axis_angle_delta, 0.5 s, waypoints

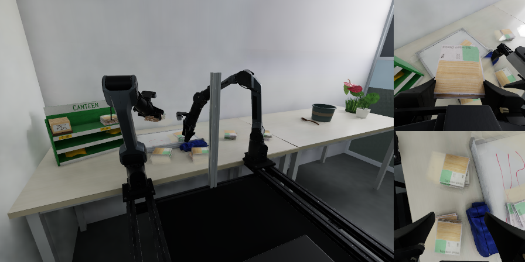R 233 5 106, 6 36 -93, 98 -22 -2, 99. L 295 162 216, 55 -44 -71, -64 -77 -2, 69. Camera -714 328 519, 86 -36 -36, -38 -93 1

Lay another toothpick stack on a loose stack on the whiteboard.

right position: -0.4 10.5 -2.3; rotation: -0.35 -0.02 -0.94 10.4; gripper: 10.0
left position: 3.7 12.6 1.4; rotation: -0.04 -0.06 1.00 41.2; gripper: 5.9
